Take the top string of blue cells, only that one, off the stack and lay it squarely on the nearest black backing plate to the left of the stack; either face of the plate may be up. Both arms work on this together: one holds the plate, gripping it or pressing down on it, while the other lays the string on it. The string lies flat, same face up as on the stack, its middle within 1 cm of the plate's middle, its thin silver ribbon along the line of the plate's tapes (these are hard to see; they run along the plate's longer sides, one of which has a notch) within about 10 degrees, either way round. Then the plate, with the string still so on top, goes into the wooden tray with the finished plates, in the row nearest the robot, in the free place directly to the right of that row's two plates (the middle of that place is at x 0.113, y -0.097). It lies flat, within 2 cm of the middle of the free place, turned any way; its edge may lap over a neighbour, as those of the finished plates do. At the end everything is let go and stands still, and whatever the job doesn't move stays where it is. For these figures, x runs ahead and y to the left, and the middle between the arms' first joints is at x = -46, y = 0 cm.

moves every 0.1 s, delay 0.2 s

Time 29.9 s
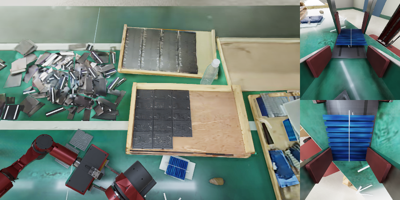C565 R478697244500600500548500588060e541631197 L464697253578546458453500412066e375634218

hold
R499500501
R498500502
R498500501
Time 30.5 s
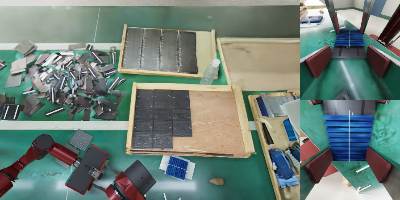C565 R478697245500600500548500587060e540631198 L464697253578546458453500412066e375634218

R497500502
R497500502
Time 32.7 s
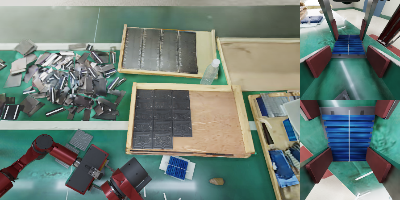C565 R475699247500600501549500587060e537627198 L464697253578546458453500412066e375634218

hold
hold
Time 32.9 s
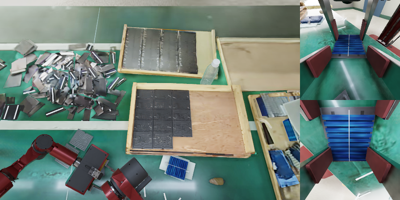C565 R475699247500600500549500587060e537627198 L464697253578546458453500412066e375634218

hold
hold
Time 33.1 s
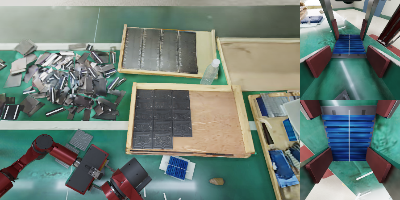C565 R475699247500600500549500587060e537627198 L464697253578546458453500412066e375634218

R500500500500500500521
R500500500500500500521
R500500500500500500505
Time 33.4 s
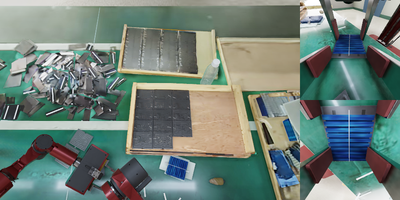C565 R475699247500600500549500587075e537627198 L464697253578546458453500412066e375634218

hold
hold
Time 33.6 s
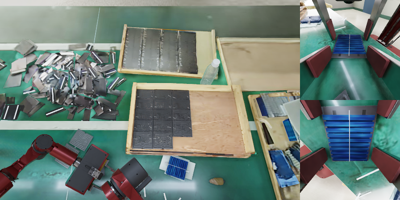C565 R475699247500600500549500587080e537627198 L464697253578546458453500412066e375634218

hold
R498500501
R496500502
R496500503
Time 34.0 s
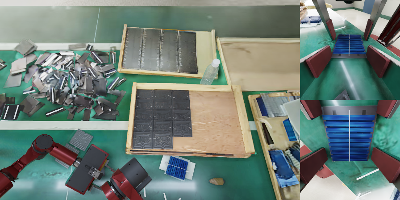C565 R476699247500600500548500587080e537626198 L464697253578546458453500412066e375634218

R496500502
R497499502
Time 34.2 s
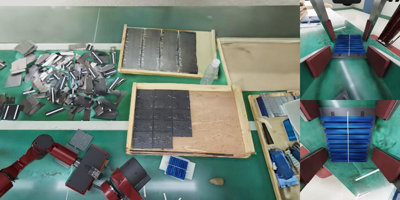C565 R475699248500600500548500588080e536625199 L464697253578546458453500412066e375634218

R498499501
R498500501
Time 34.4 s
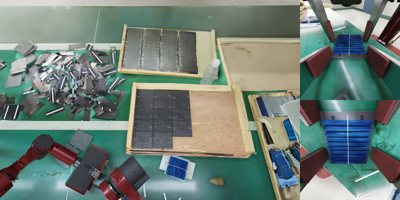C565 R474699248500600500548500588080e536624200 L464697253578546458453500412066e375634218

R497501501
R497500501
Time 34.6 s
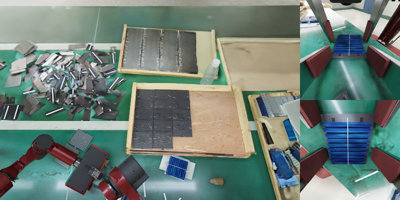C565 R474699248500600500548500588080e536623200 L464697253578546458453500412066e375634218

R497500502
R497500502
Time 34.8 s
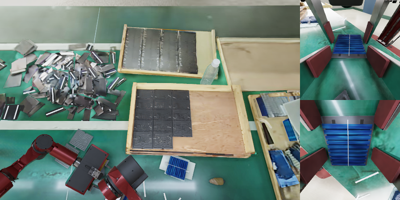C565 R473699249500600500548500588080e535622200 L464697253578546458453500412066e375634218

R497500501
R497500501
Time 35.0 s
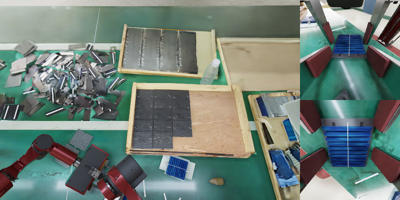C565 R473699249500600500548500588080e535621201 L464697253578546458453500412066e375634218

R497500502
R498501501
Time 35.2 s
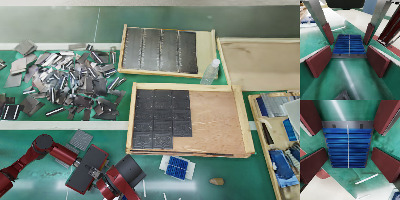C565 R472699249500600500548500588080e534621201 L464697253578546458453500412066e375634218

R499502501
R499502501
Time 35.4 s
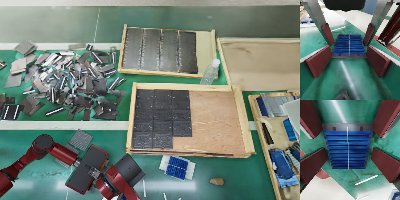C565 R472700250500600500548500588080e534619202 L464697253578546458453500412066e375634218

hold
hold
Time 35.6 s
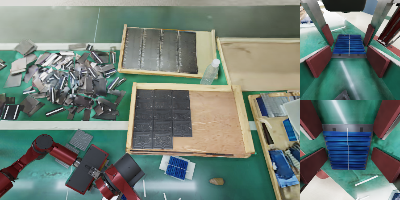C565 R471700250500600500549500587080e533619202 L464697253578546458453500412066e375634218

hold
hold
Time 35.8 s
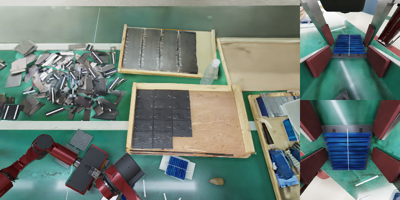C565 R471700250500600500549500587080e533618202 L464697253578546458453500412066e375634218

L500500500500500500514
R500499500 L500500500500500500513
R500499500500499500479 L498497501
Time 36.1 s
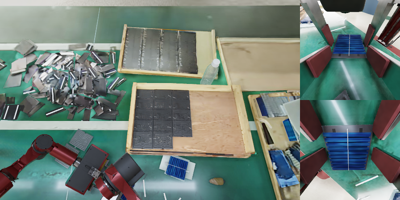C565 R471700250500600500549500587080e533619202 L464697253578546458453501412076e375634218

R500500500500500500479 L496494502
R500498500500500500493 L493492504
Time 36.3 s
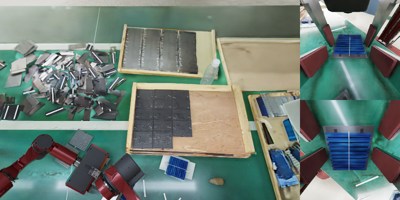C565 R471700250500600500548500588066e533619202 L464697253578547458453501412079e375634218

R500497500500500500493 L492491505
R501492500500500500494 L489488501
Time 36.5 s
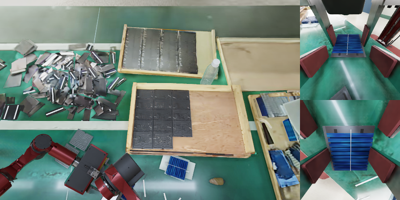C565 R471700250500600500548500588066e533619202 L462696253578547458452500412079e374634218

R502487501500500500504 L487485498
R505481504500500500490 L483481497
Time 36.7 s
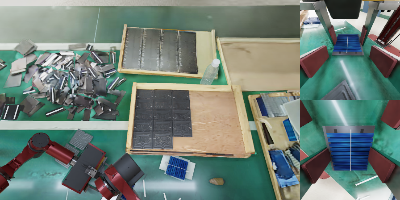C565 R471699249500600500548500588066e533619202 L461694254578547458452500412079e372633218

R508476506 L480478495
R514473510500501500504 L480479495
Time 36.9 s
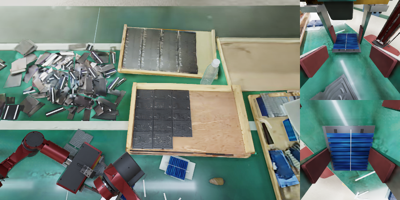C565 R472695250500600500548500588066e534619202 L458690254578547458452501412079e368632217

R519471513e506504503 L480480496
R514481510e503502500 L488487498
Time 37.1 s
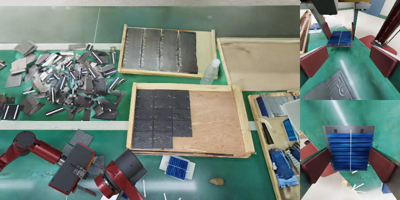C565 R475688252500600500548500588066e536620203 L452684252578547458452501412079e362630215

R507493504 L495494500
R505496503 L497496499
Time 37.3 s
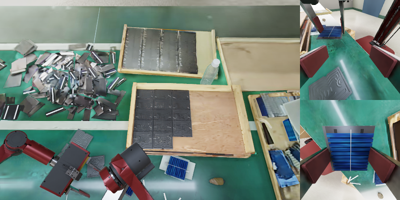C565 R478683255500600500549500587066e536621203 L449681252578547459453501412079e359629214

R504496503 L498497499
R504496502 L498497500
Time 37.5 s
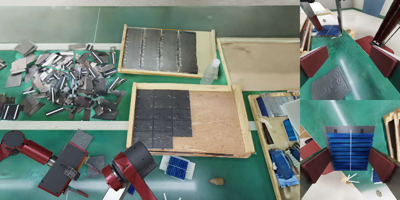C565 R479683255500600500549500587066e537621204 L449680252578547458452501412079e358629214

R504496502 L498497500
R503497502 L498498500
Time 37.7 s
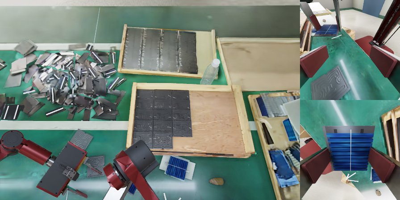C565 R480682256500600500549500587066e537621204 L449680252578547458452501412079e357628214

R503497502 L499498499
R503497502 L499498499
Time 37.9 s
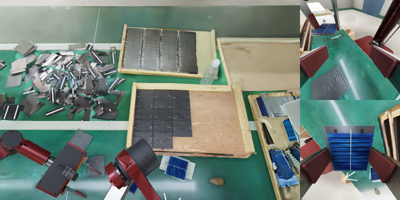C565 R480682256500600500549500587066e538621204 L448680252578547458452501412079e357628214

R503498502e497500496 L498498500
R502498501e496500495 L499498500
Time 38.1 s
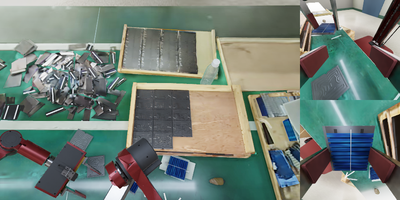C565 R481681256500600500549500587066e538621204 L448679251578547458452501412079e357628214

R501498500 L499498500
R502498501
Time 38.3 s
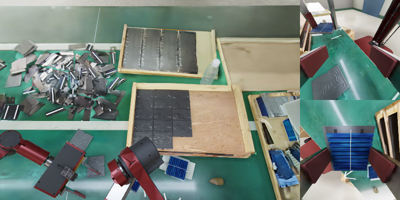C565 R482680257500600500549500587066e537621204 L448679251578547458452501412079e356628214

R503498502 L499498500
R503498501 L499498500
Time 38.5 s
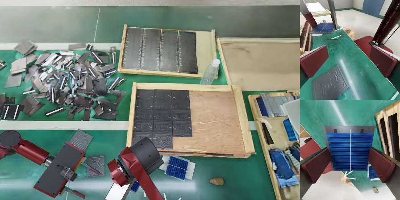C565 R482680257500600500549500587066e537621204 L447679251578547458452501412079e356628214

R502498501 L500498500
R502498502 L500498499
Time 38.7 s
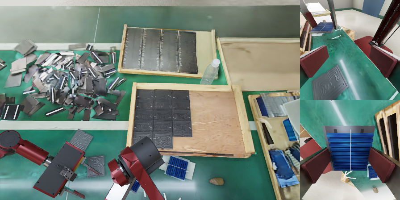C565 R482679257500600500549500587066e537621204 L447678251578547458452501412079e356628214

R502498502 L499498500
R503498501 L499498500
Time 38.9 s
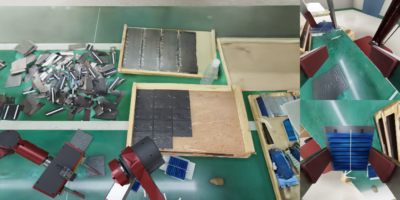C565 R482679257500600500549500587066e537621204 L447678251578547458452501412079e356628214

R503498501 L499498500
Re496499496
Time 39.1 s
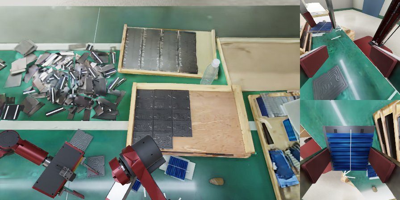C565 R483679258500600500549500587066e538621204 L447678251578547458452501412079e356627213

Re496499495
hold
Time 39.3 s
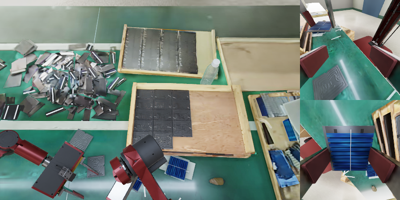C565 R484679258501600500549500587066e537621204 L447677251578547458452501412079e355627213

hold
hold
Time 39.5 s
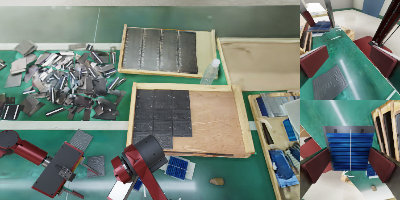C565 R484679258500600500549500587066e537621203 L447677251578547458452501412079e355627213

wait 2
R503501503500499500500e502501502
R513503511500496500500e508502507
R526505521500492500500e516505513
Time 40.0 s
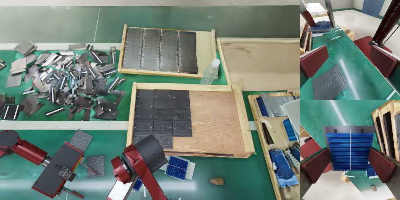C565 R484679258500600500548500588066e538621204 L447677251578547458452501412079e355627213

R537507529499490500500e523506518
R546507534499488499500e529506521
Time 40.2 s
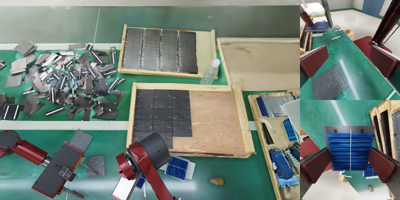C565 R489680263500600500542500591066e541622206 L447677251578547458452501412079e355627213

R552505536500487500500e533507522
R556505536500486500500e536508521
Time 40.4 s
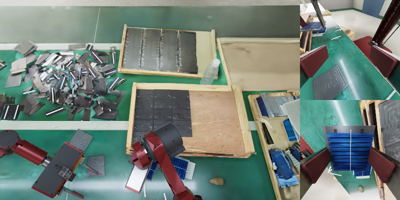C565 R499681270500600499533501594066e547624211 L447677251578547458452501412079e355627213

R556504534500487500500e536506520
R553501530501488500500e534504517
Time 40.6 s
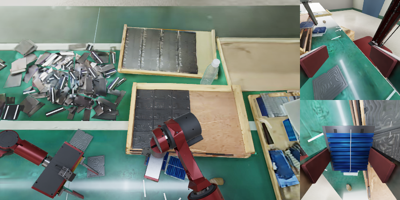C565 R511682278500600499521501598066e554625215 L447677251578547458452501412079e355627213

R547500525501490500500e530503514
R536500518500493500500e523501510
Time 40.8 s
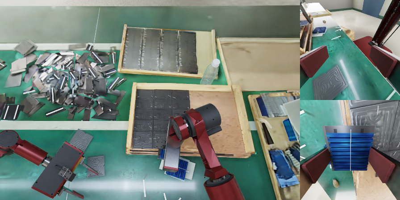C565 R519683283500600499514501599066e560625218 L447677251578547458452501412079e355627213

R521500510500495500500e514500506
R508500504e505500502
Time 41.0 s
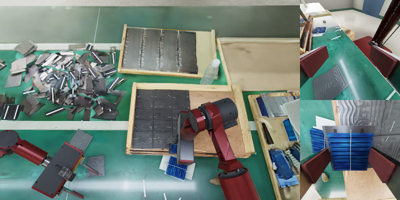C565 R531683288500600500506500600066e566626221 L447677251578547458452501412079e355627213

R502500501
hold
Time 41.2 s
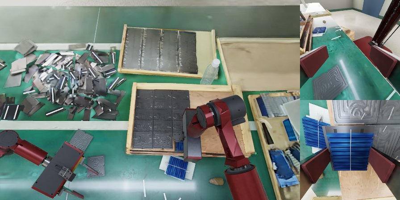C565 R532683289500600500503500600066e568626222 L447677251578547458452501412079e355627213

hold
hold
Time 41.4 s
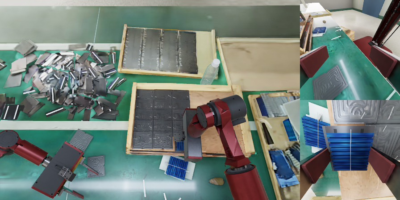C565 R532683289500600500504500600066e568626222 L447677251578547458452501412079e355627213

R500501500
R500502501
hold
R500502500
R500503500
R500502500
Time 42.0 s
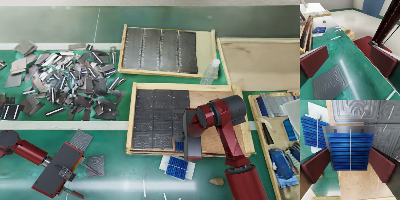C565 R532683289500600500504500600066e568626222 L447677251578547458452501412079e355627213

R500502500
R500503500
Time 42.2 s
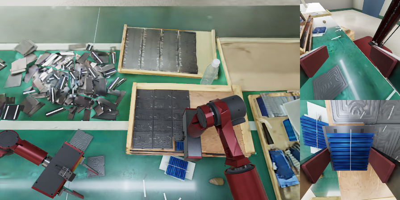C565 R532683289500600500504500600066e568626222 L447677251578547458452501412079e355627213

hold
R500502500e494500497
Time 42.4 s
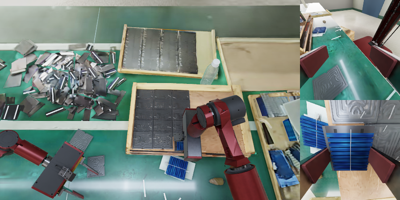C565 R532684289500600500504500600066e568626222 L447677251578547458452501412079e355627213

R500503501e493500496
R499502500
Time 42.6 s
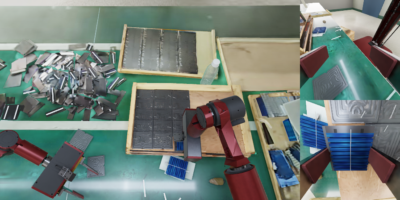C565 R533684290500600500504500600066e567626221 L447677251578547458452501412079e355627213

R500502500
R499503500
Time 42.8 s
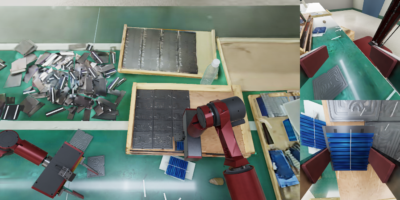C565 R533685290500600500504500600066e567626221 L447677251578547458452501412079e355627213

hold
R500501500
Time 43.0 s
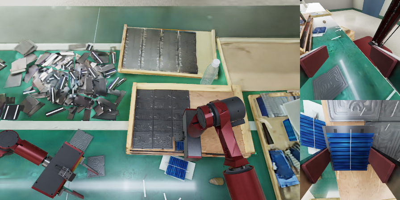C565 R533685290500600500504500600066e566626221 L447677251578547458452501412079e355627213

R500502500
R500502500
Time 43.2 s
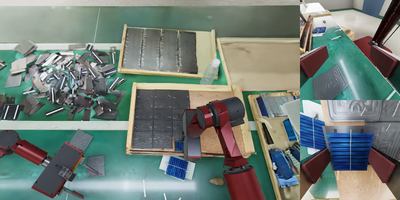C565 R532685290500600500504500600066e566626221 L447677251578547458452501412079e355627213

R500502500
R500503500
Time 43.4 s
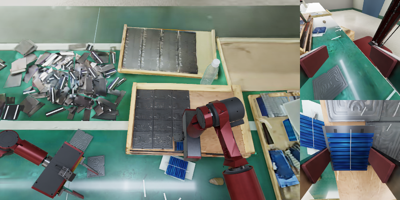C565 R532686290500600500504500600066e566627221 L447677251578547458452501412079e355627213

R500503500
R500500500
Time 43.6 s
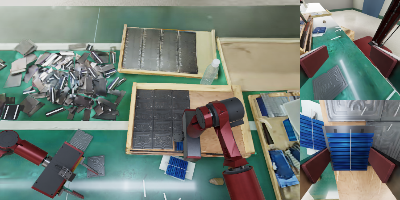C565 R532686290500600500504500600066e566627221 L447677251578547458452501412079e355627213

R500500500
R500500500
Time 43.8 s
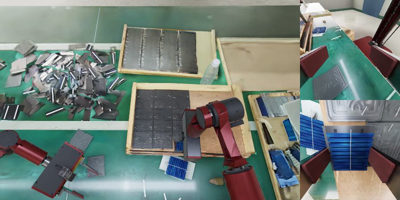C565 R532686290500600500503500600066e566627221 L447677251578547458452501412079e355627213

R501499500
hold
R500499499500500500514
R500499500500500500511
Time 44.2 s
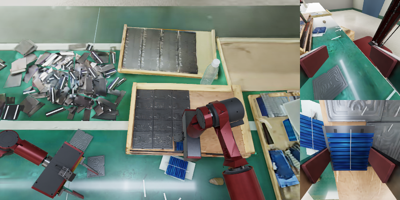C565 R532686290500600500503500600066e566627220 L447677251578547458452501412079e355627213

hold
hold
